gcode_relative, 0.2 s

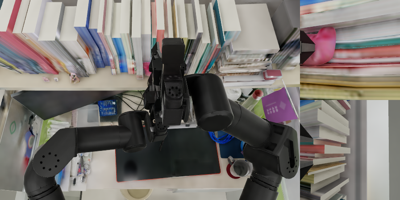R 544 -50 759, 96 1 -28, 1 -100 -1, 32. L 575 -21 542, 100 5 -5, 4 -99 -14, 0. Camera 145 5 1295, 41 -1 -91, -3 -100 0

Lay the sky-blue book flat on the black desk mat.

T1 G91 G1 X-0.1 Y2.7 Z1.6 A-0.1 B-0.3 C-0.2 S31.7
